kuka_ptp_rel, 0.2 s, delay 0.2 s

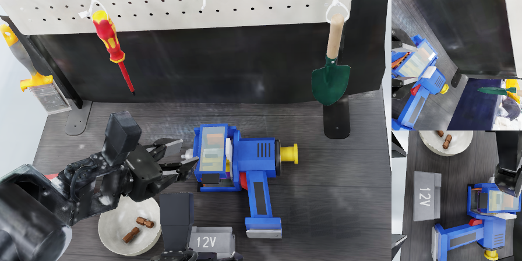R joints -27 -29 74 -99 -88 18 -69, 360 -33 77, 49 1 -87, 7 -100 3, 107. L joints -13 15 -33 -89 9 32 -18, 518 8 147, 60 -60 -54, -71 -70 0, 40. Camera 154 -200 856, 49 23 -84, 12 -97 -19

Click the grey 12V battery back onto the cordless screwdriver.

R: GRIP(106.5)
L: PTP_REL {A1 -1.39, A2 1.67, A3 -2.39, A4 0.60, A5 3.48, A6 -0.76, A7 2.27}
L: GRIP(39.9)
